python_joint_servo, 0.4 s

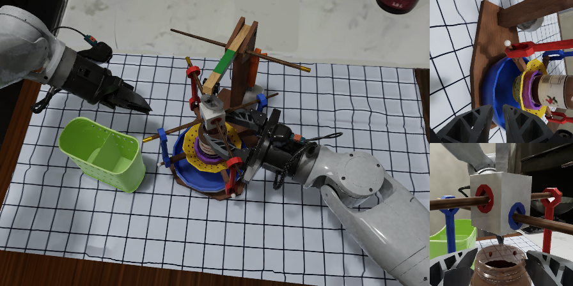R joints -77 -46 51 -100 43 -9 34, 411 8 171, 35 94 0, 94 -35 -1, 46. L joints -19 -56 69 -66 -127 39 -57, 464 158 127, -6 -76 -64, -26 -61 75, 9. Camera 88 -12 806, 42 3 -91, 8 -100 0
right.servo_j([-1.339, -0.804, 0.897, -1.752, 0.759, -0.154, 0.593])
right.gripper.move(0.046)
left.servo_j([-0.331, -0.979, 1.207, -1.153, -2.214, 0.673, -0.993])
left.gripper.move(0.009)

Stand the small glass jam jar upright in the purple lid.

right.servo_j([-1.344, -0.807, 0.895, -1.746, 0.758, -0.156, 0.594])
right.gripper.move(0.000)
left.gripper.move(0.008)
